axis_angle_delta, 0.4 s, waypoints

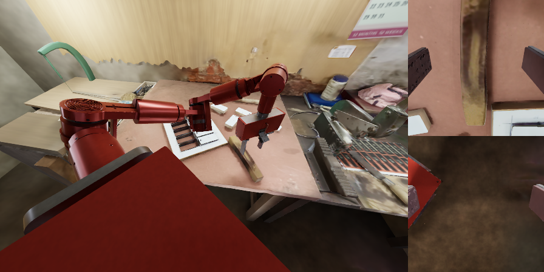R 369 -404 144, 22 4 -97, 61 -79 10, 94. L 479 145 111, -3 -7 -100, -92 39 0, 80. Base. Head 46 47. Camera 95 42 559, 48 48 -74, 71 -70 1

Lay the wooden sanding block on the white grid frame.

right position: 0.0 0.0 0.0
left position: 1.4 2.5 -5.7; rotation: 0.87 -0.45 -0.20 5.0; gripper: 8.0
base: 0.0 0.0 0.0
head: -0.1 -0.1
